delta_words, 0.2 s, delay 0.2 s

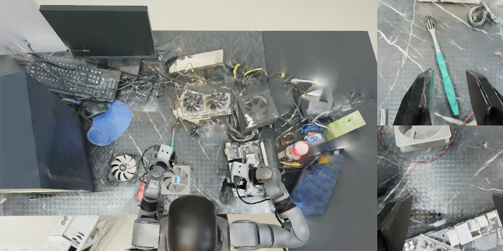R 170 966 125, -70 70 13, 19 1 98, 79. L -66 1019 226, 27 61 74, 94 0 -33, 32. Camera 1081, 1 95 32, 100 -1 0

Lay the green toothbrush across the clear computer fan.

R up 1 away 1 tipaway 0 open 1 L right 2 down 19 away 18 tipnear 6 ccw 2 tipleft 2 close 2
